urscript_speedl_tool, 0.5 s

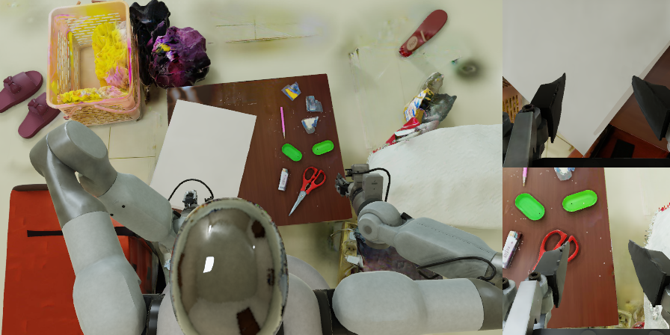R 270 1209 377, -5 77 64, 100 3 5, 49. L -189 1310 323, -2 85 53, 22 52 -82, 56. Camera 1397, -1 95 31, 100 1 0

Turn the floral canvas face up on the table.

speedl(in_tool([0.000, 0.000, 0.000, 0.00, 0.00, 0.00]), a=5) # right
rq_move(119) # right
speedl(in_tool([-0.199, 0.003, 0.030, 0.72, -0.08, 0.59]), a=5) # left
rq_move(117) # left
